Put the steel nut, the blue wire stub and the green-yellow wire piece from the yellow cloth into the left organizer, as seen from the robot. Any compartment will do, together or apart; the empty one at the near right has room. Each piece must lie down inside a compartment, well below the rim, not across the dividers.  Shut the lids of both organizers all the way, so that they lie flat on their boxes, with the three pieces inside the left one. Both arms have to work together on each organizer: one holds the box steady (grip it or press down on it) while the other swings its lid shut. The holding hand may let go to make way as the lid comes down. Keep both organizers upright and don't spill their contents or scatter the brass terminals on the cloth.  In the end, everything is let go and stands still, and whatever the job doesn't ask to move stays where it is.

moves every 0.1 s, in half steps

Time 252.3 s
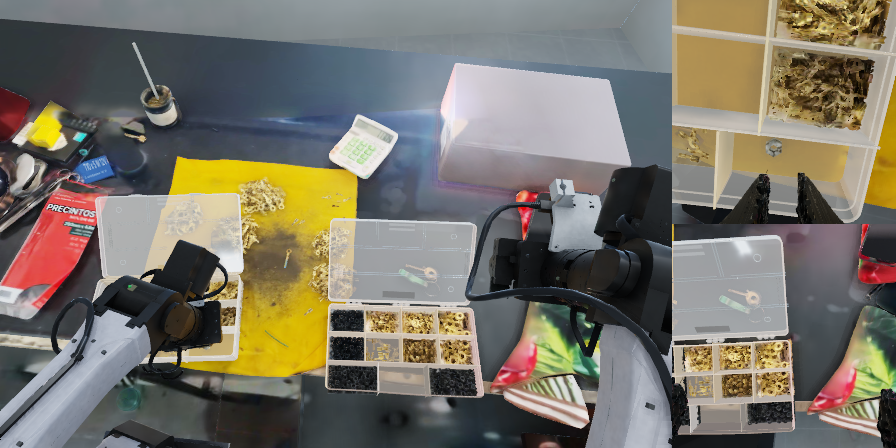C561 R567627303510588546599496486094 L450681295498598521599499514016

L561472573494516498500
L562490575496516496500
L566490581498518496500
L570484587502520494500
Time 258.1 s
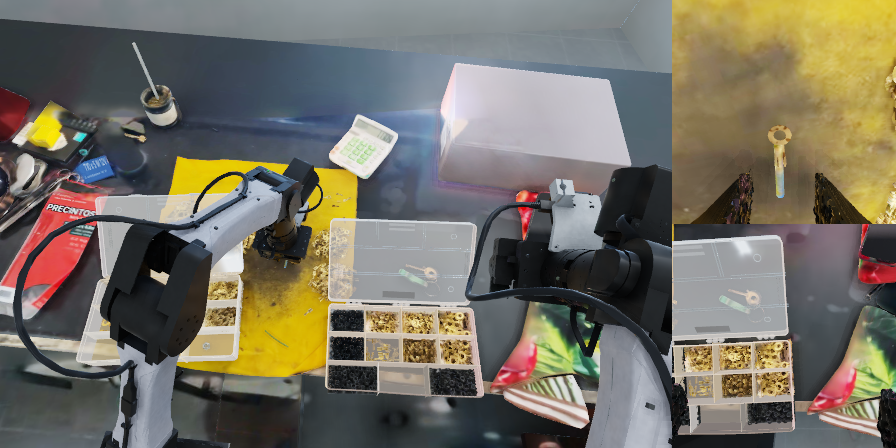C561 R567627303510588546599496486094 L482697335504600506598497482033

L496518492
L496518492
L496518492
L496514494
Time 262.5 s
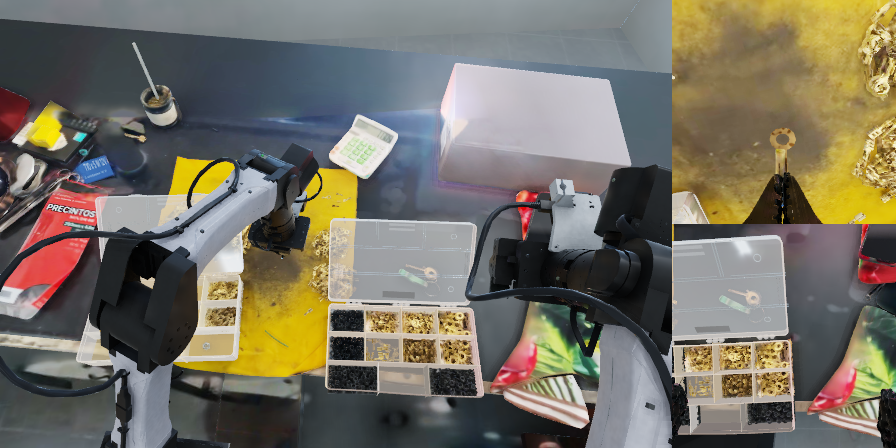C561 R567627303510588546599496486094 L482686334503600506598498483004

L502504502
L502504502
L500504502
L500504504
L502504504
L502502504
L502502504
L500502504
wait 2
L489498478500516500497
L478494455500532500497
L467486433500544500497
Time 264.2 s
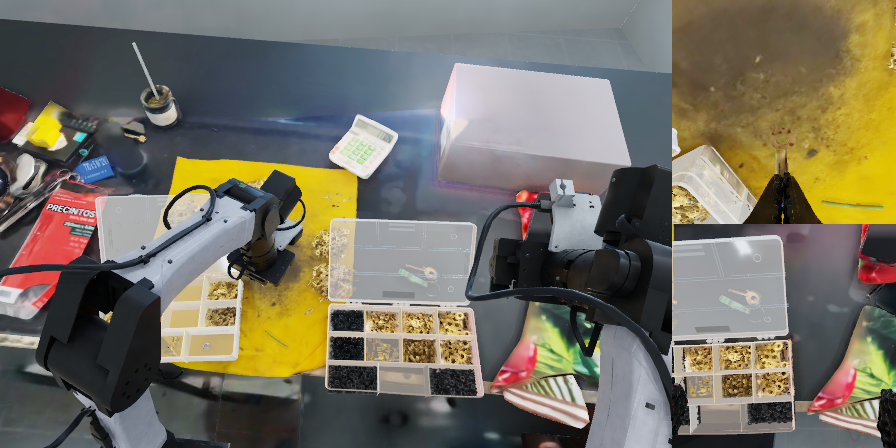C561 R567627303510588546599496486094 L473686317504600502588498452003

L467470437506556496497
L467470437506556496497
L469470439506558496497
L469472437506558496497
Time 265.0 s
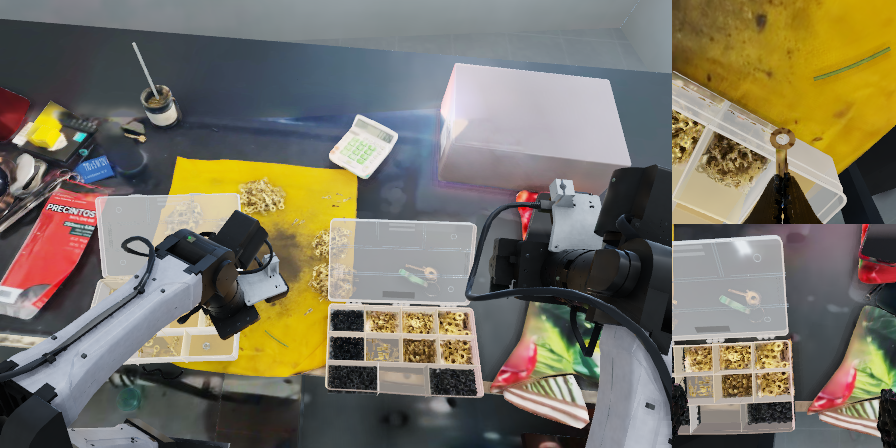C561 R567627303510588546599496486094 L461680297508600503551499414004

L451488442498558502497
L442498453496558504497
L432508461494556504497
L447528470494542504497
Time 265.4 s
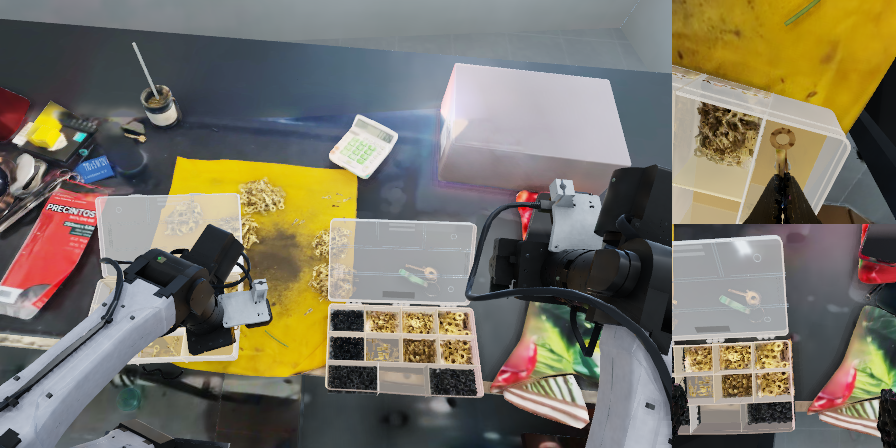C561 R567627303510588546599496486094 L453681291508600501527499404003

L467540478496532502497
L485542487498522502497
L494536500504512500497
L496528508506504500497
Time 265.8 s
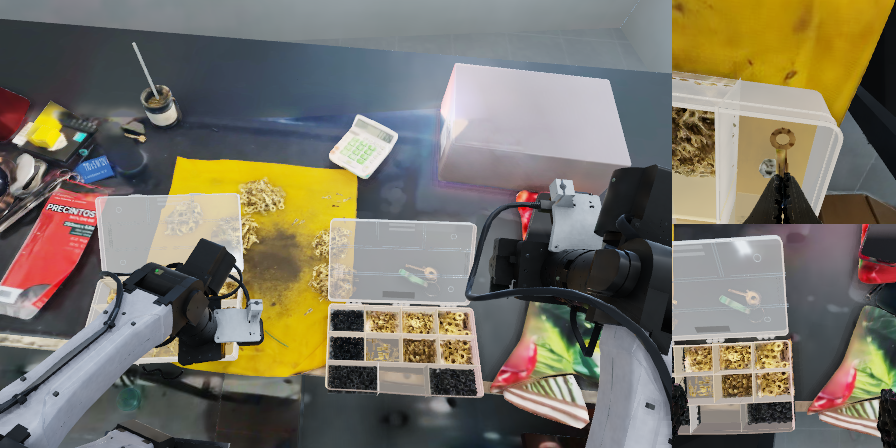C561 R567627303510588546599496486094 L450688288507600498516497401003

L496526508
L494524506
L494524504
L494522502
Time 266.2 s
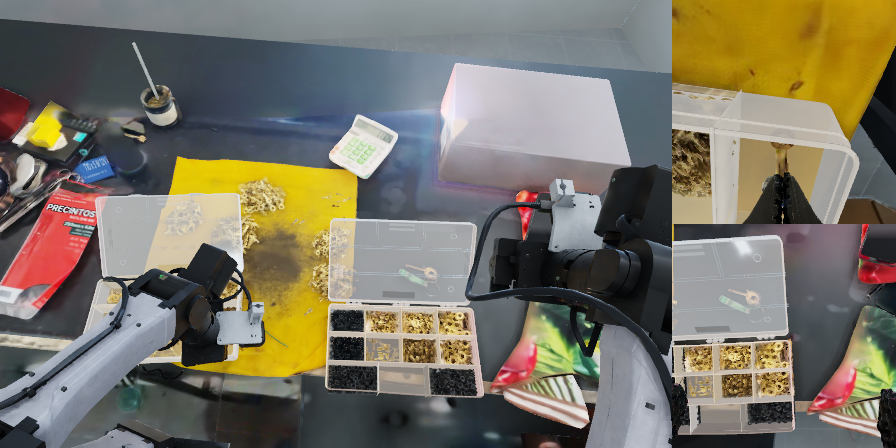C561 R567627303510588546599496486094 L450691289508600500515498401003

L494522502
L492520502
L492516500
L492510500
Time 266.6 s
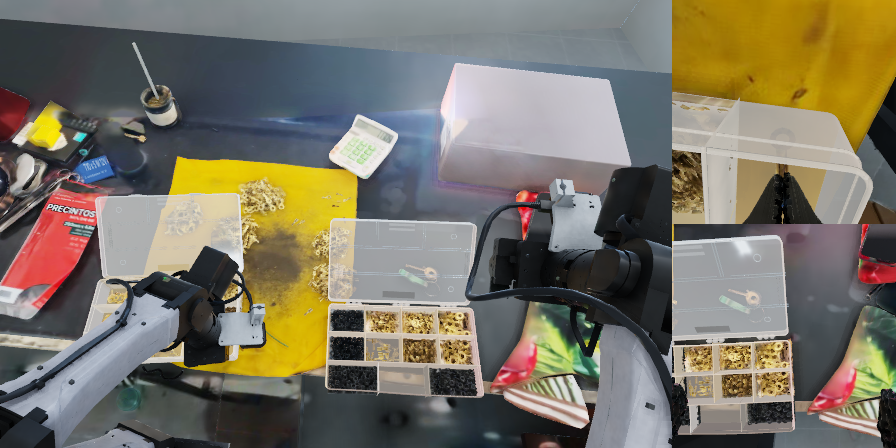C561 R567627303510588546599496486094 L450694289508600500515499401003

L492506500
L492504498
L492504496
L492504496
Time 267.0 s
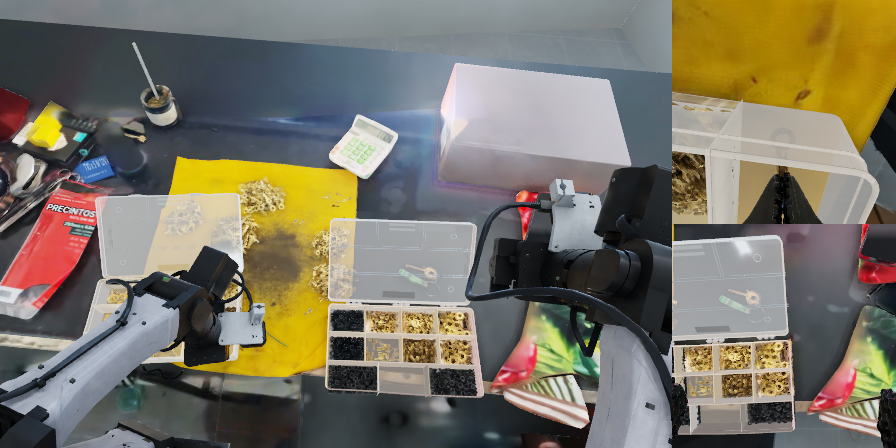C561 R567627303510588546599496486094 L450694289508600500516499401003

L492502496
L494502498
L496500498
hold
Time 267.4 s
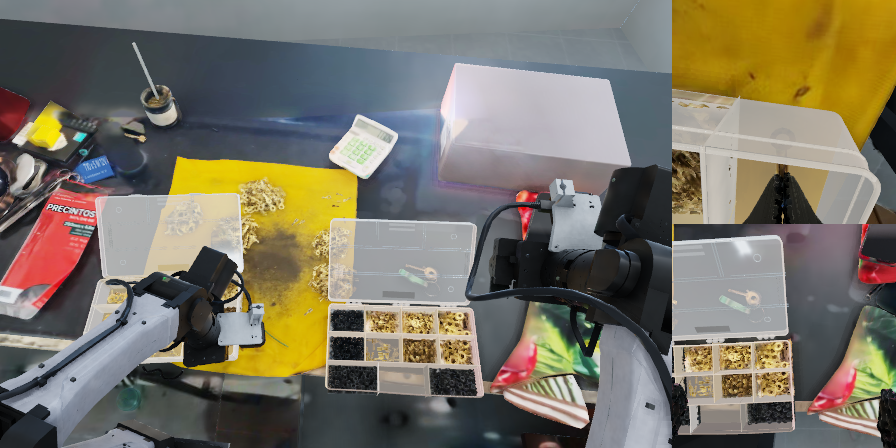C561 R567627303510588546599496486094 L450694289508600500516498401004

hold
hold
hold
L500500498498502500514
L500500498498502500507
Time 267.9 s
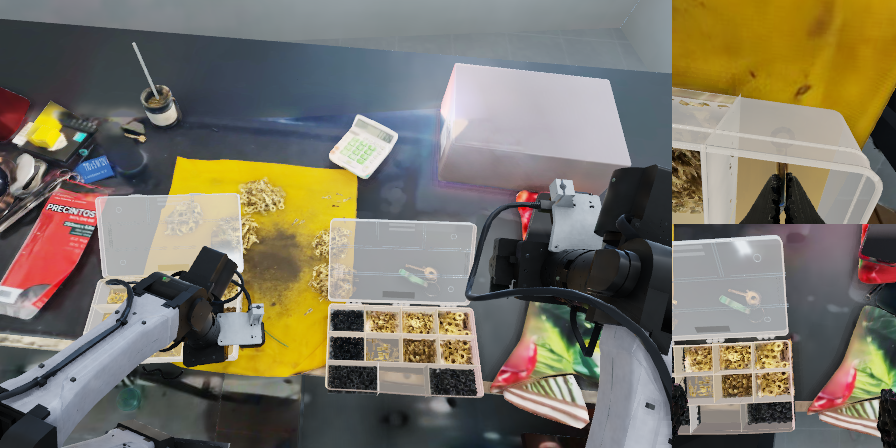C561 R567627303510588546599496486094 L449694289507600500516499401009

hold
hold
hold
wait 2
L500480500
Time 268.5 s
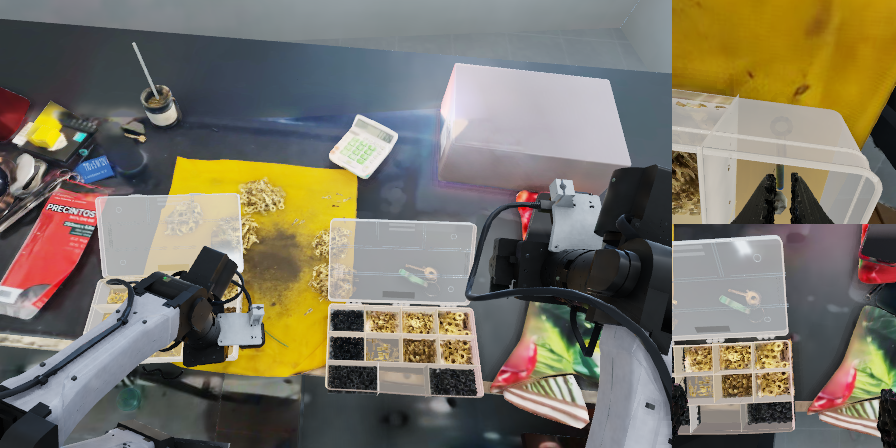C561 R567627303510588546599496486094 L449694289507600499515498401010

L500462502
L502428504
L504398510
L519400511504512496500
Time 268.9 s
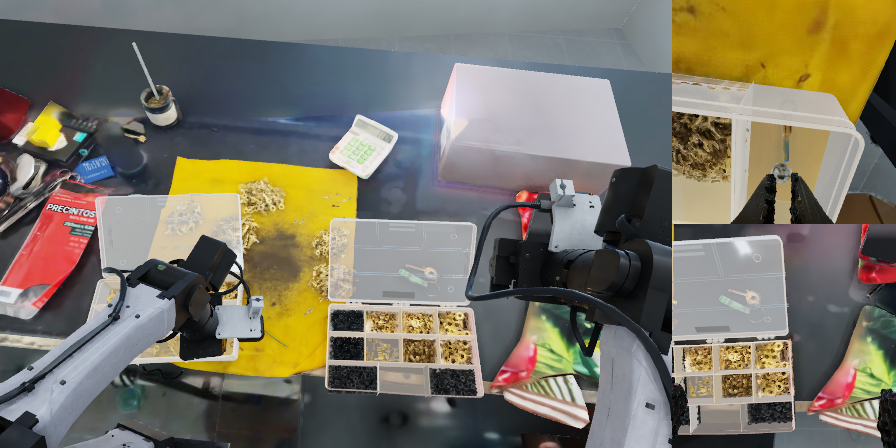C561 R567627303510588546599496486094 L450686291507600499515498401010

L530416503502526494500
L544452496496540492500
L556476493496550490500
L564492499493554486500
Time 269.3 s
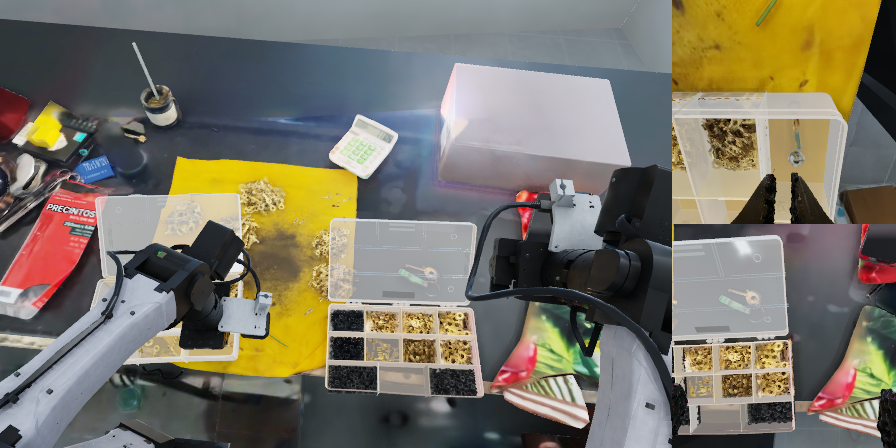C561 R567627303510588546599496486094 L454680292507600498498498400010

L570498503493556484500
L576496508495556480500
L581494512499556478500
L583496516501556478500
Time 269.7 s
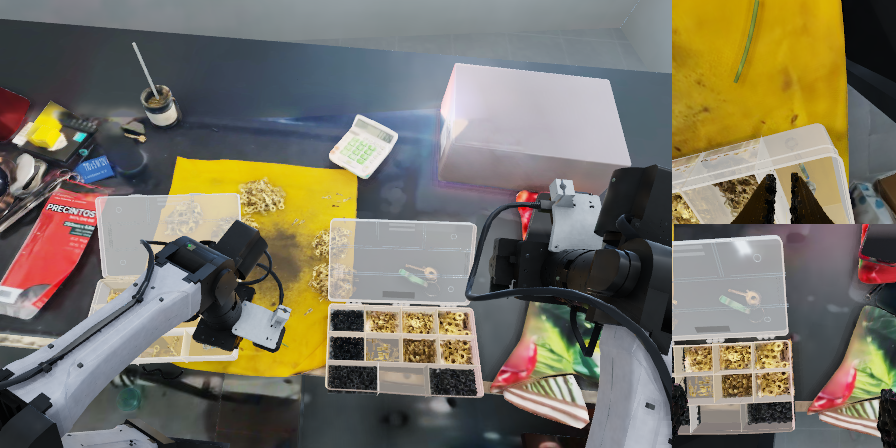C561 R567627303510588546599496486094 L460681292508599490471493404010

L587500520501556476500
L581516520503546478500
L571528517503536478500
L561530513505526480500
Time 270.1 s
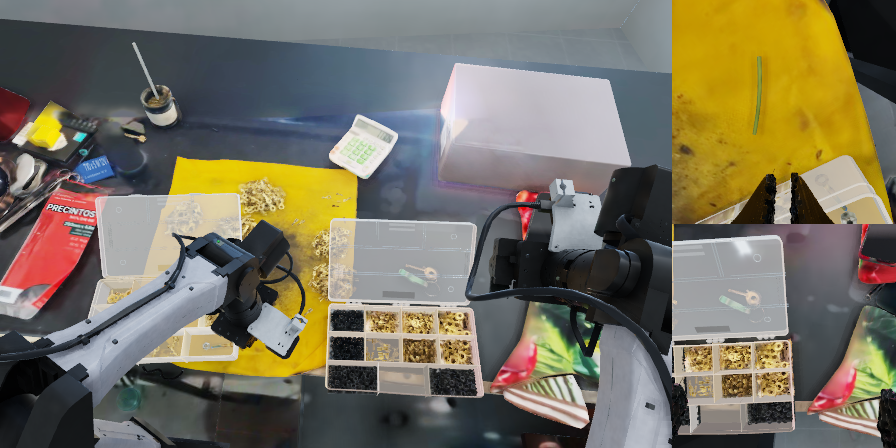C561 R567627303510588546599496486094 L467685295510599487452493413010

L548522508503518482500
L540524500501512486500
L534526496499508488500
L530528493499506488500
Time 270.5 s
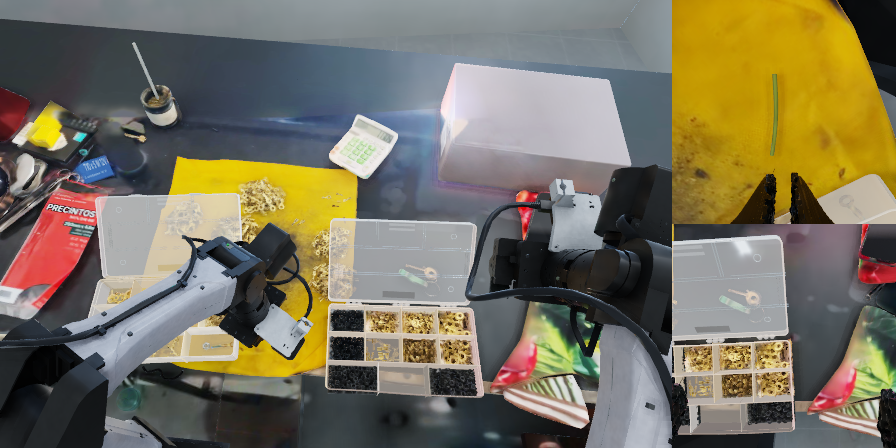C561 R567627303510588546599496486094 L470689296512599488447495415010

L528526493499504488500
L528522495499504488500
L530520497499504488500
L530522495500504490500
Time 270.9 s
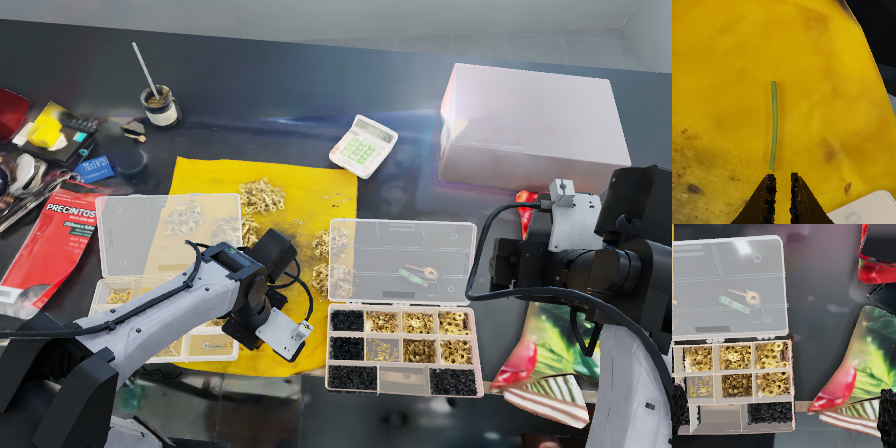C561 R567627303510588546599496486094 L470692296512599488447496415010

L530518493500504490500
L528512493500504490500
L526508495500502490500
L524504495500502490500
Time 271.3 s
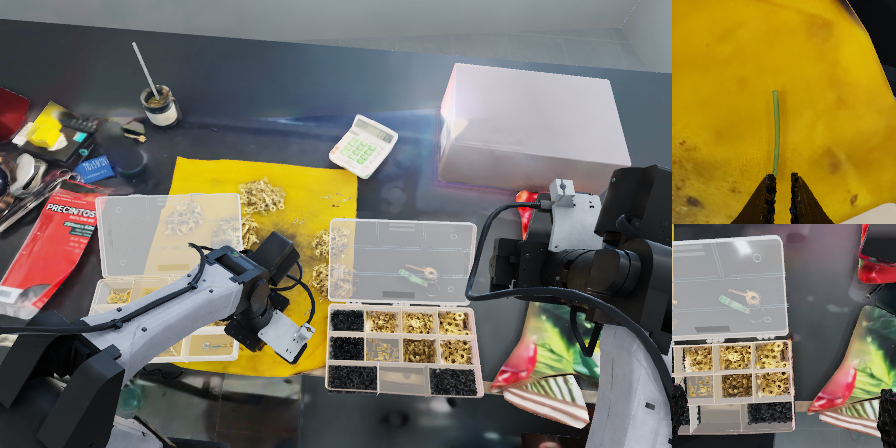C561 R567627303510588546599496486094 L471694296512599488446497416010

L522504493498502490500
L522504493498502492500
L522504493498502492500
L518504493498500492500
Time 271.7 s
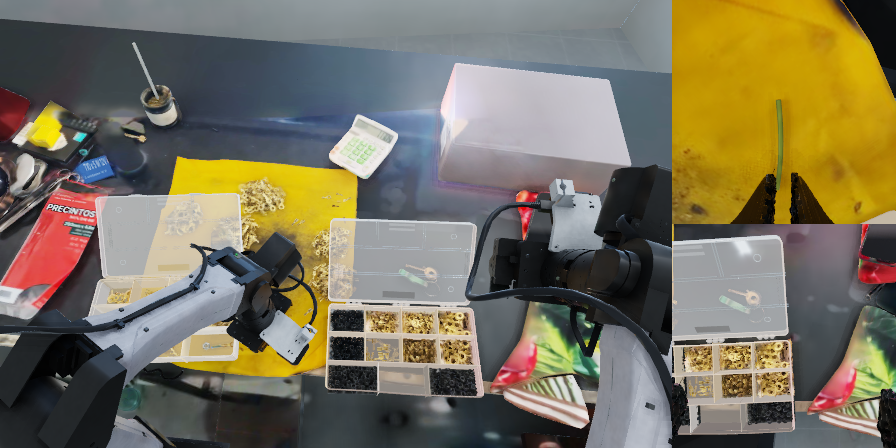C561 R567627303510588546599496486094 L472694295514598488445498416010

L512502495498500494500
L506500498
L504498500
hold
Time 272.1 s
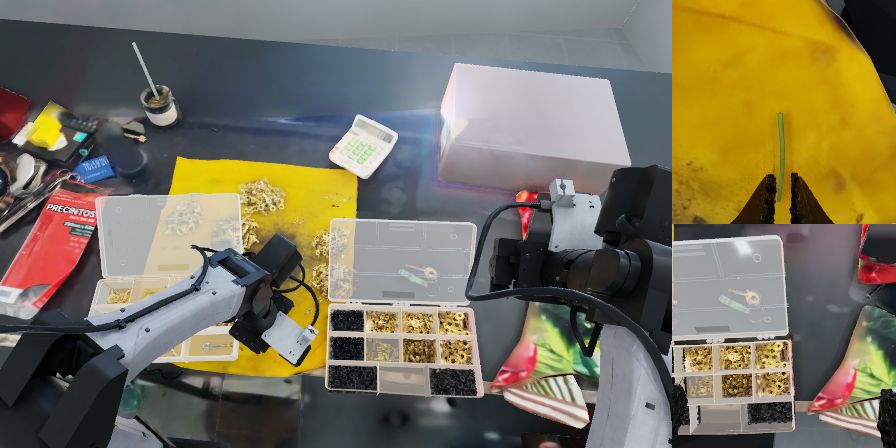C561 R567627303510588546599496486094 L473694295516598487445498417010

hold
hold
L500508502500498500523
L500516502500498500523
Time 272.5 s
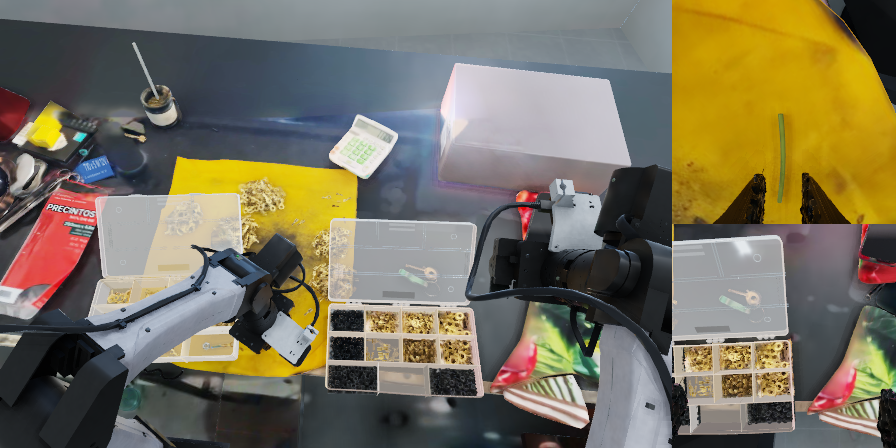C561 R567627303510588546599496486094 L474695295516598487445498416026

L498522500500498500513
L498518498
L500516500
L502514502
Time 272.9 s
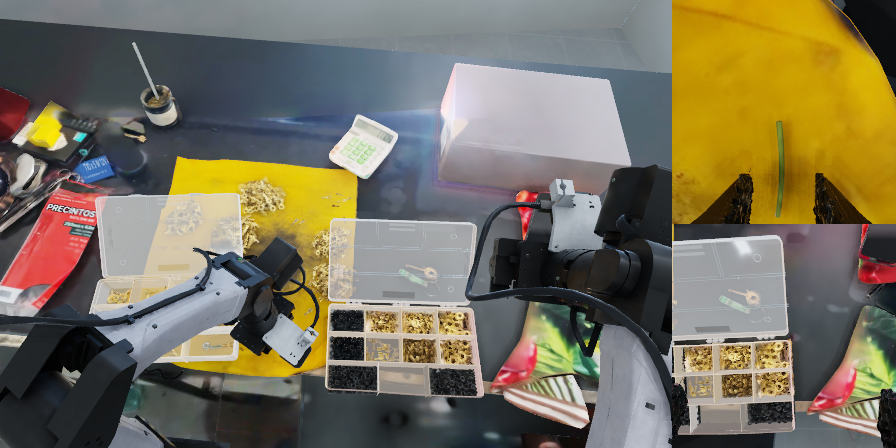C561 R567627303510588546599496486094 L474697295516598487445498416033

L502518500
L500518498
L500512500
L500506500
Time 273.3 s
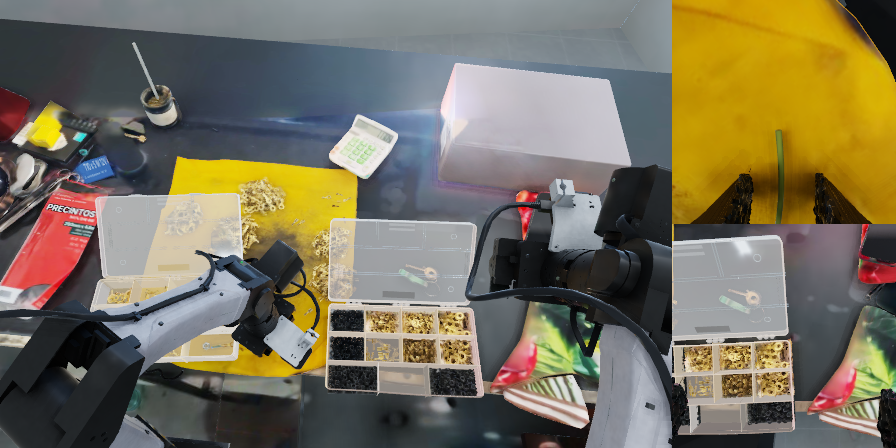C561 R567627303510588546599496486094 L474699294516598487445498416033

L500506500
L500506500
L500504500
L500504500
L500504500
L500504500
L498504500
L498504498
L498504498
L498504498
L498504498
L498504498500500502467
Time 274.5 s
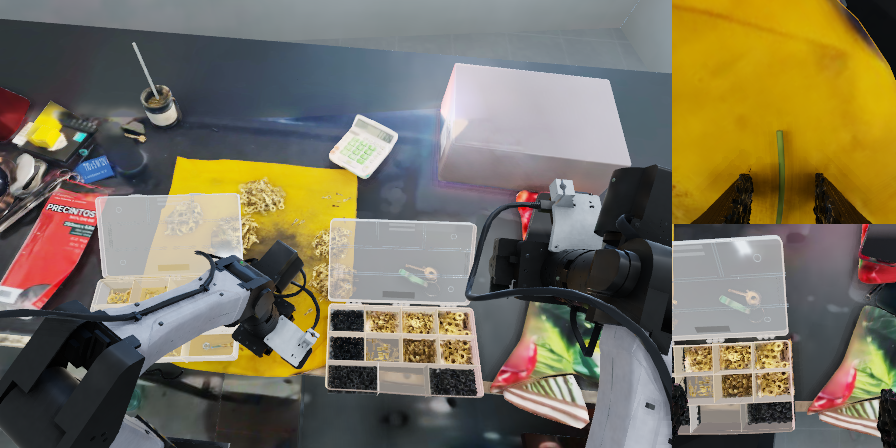C561 R567627303510588546599496486094 L474699295517598487446499416024

L498504498500500502467
L496502498498500502485
L494502496
L494502496
L494502496
L492476496
L492450496
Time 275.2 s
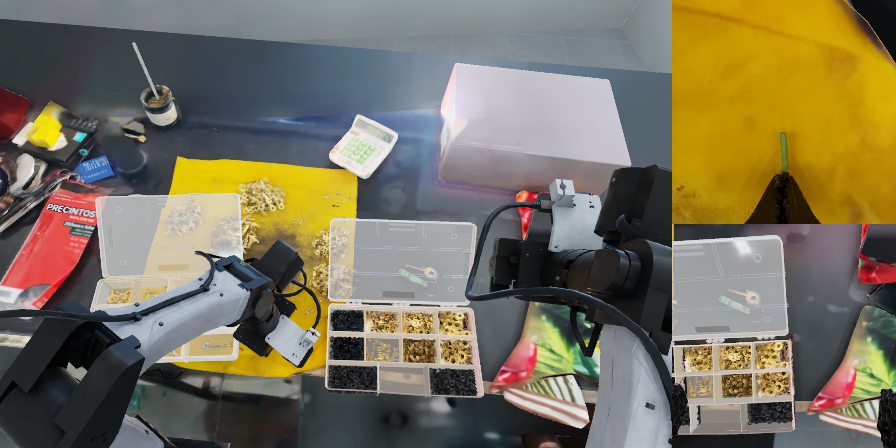C561 R567627303510588546599496486094 L474699295517598488446499416002

L490424498
L490400502
L496410510
L496428506506502498498
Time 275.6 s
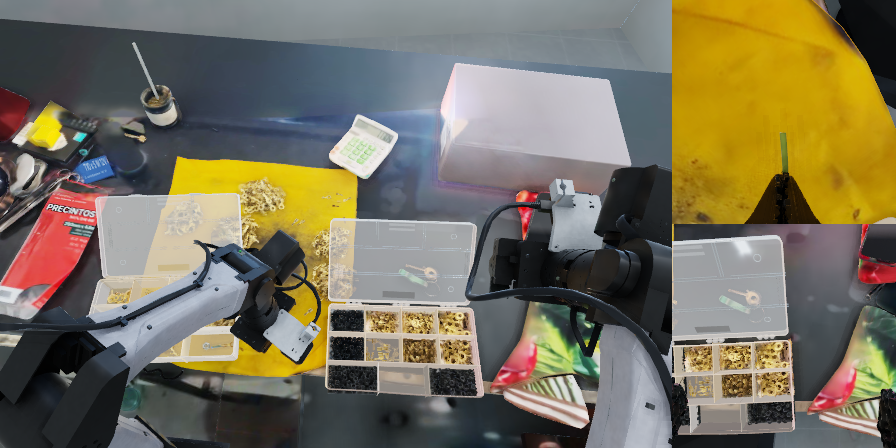C561 R567627303510588546599496486094 L474692295515598485446496416002

L494450500
L496458502
L498458510508502496498
L501458512508500496498
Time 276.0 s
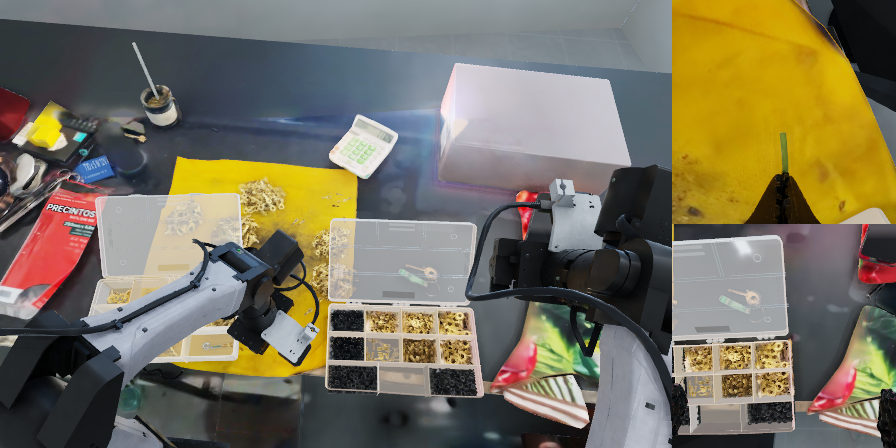C561 R567627303510588546599496486094 L473691294514598484446494416002

L501464512508502496498
L500476508506502498498
L498492502
hold
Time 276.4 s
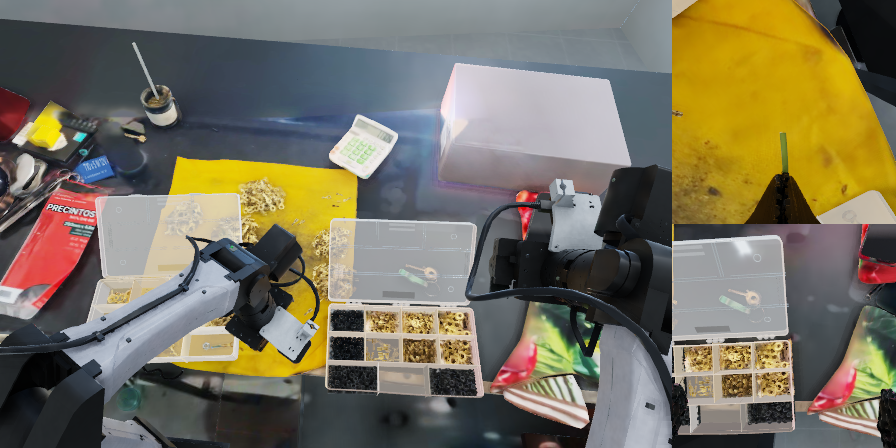C561 R567627303510588546599496486094 L474687294516598486445497416002

hold
L498500504
L498500504
L498500504
L498500504
L498500504
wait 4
L480490499502484498498
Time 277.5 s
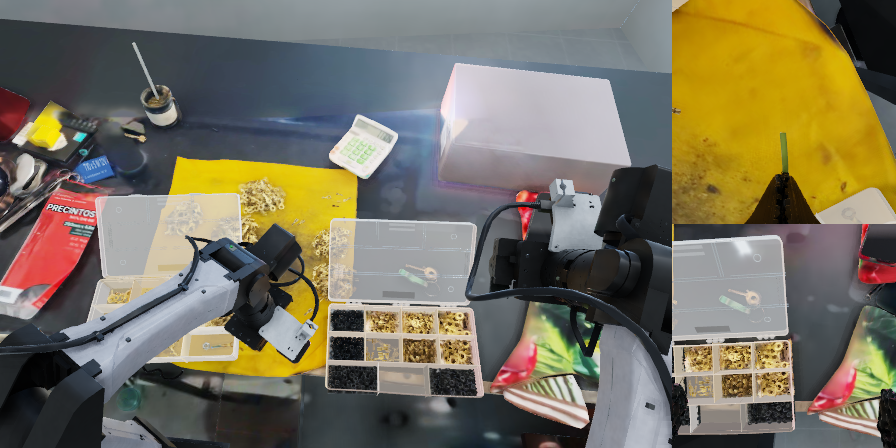C561 R567627303510588546599496486094 L473687295516598487445497416002

L458482496500468498498
L438474491500454500498
L427480475494446502498
L424488464488444505498
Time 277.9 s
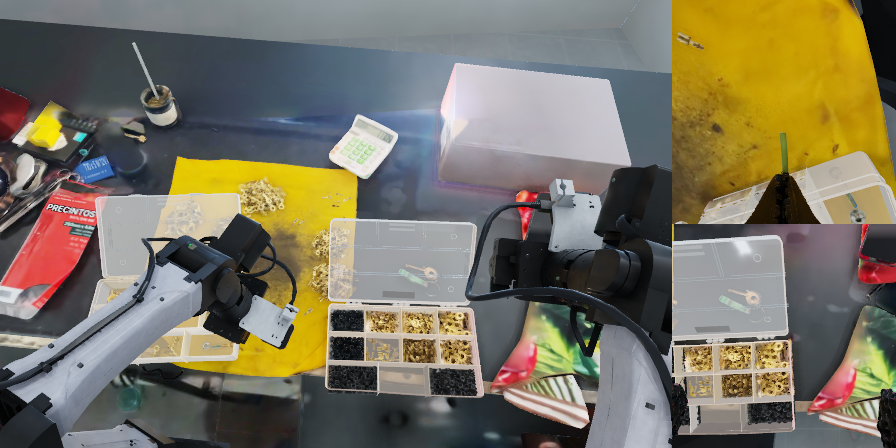C561 R567627303510588546599496486094 L465680297521598496464504407002

L424492464486444505498
L426498463486444505498
L430504463488442503498
L436518461488442503498
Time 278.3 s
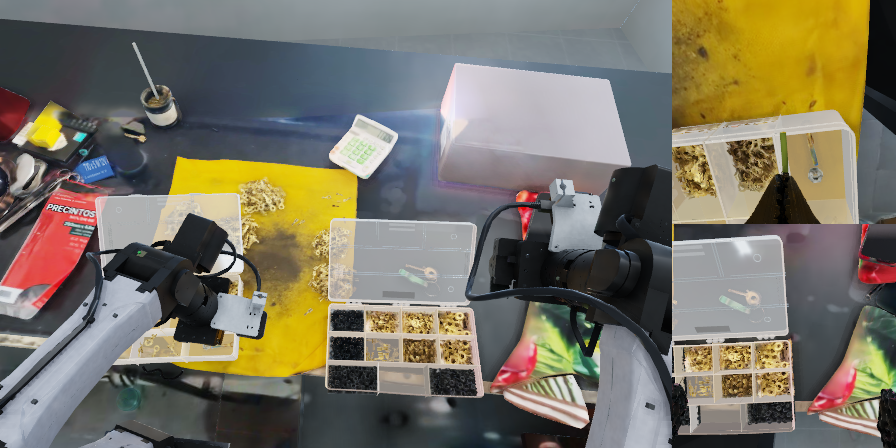C561 R567627303510588546599496486094 L454677294522598501491503400002

L440526463488442503498
L459550470488456503498
L477564475488470503498
L491568484492482500498
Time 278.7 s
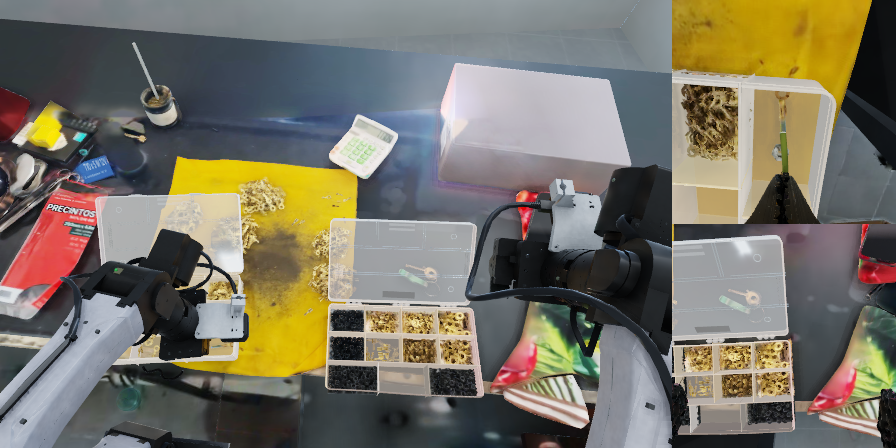C561 R567627303510588546599496486094 L448682289520598500510498401002

L500560500500488498498
L502552510502490498498
L504548510502492498498
L504544508500494500498
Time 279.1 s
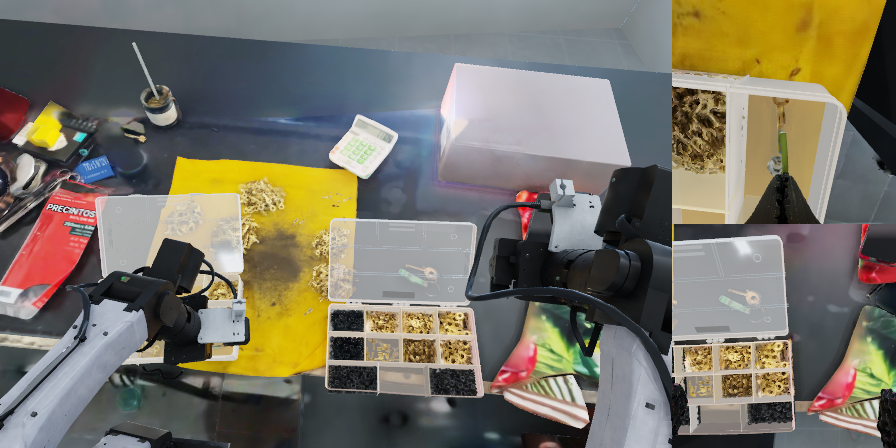C561 R567627303510588546599496486094 L448687289521598501513499401002

L504544504498494500498
L504542502498494500498
L504542502498494500498
L504542500
